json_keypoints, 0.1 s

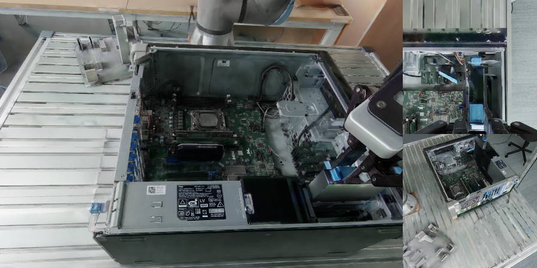R 599 105 230, 0 0 -100, 100 -1 0, 20. Camera 753 -122 494, -62 10 -78, 6 99 8
{"arm": {"points": [598.9, 104.8, 350.1, 578.9, 105.5, 230.1, 619.1, 104.9, 230.2]}}

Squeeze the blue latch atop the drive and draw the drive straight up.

{"arm": {"points": [598.5, 105.6, 368.1, 589.0, 106.3, 248.0, 609.0, 106.0, 248.1]}}
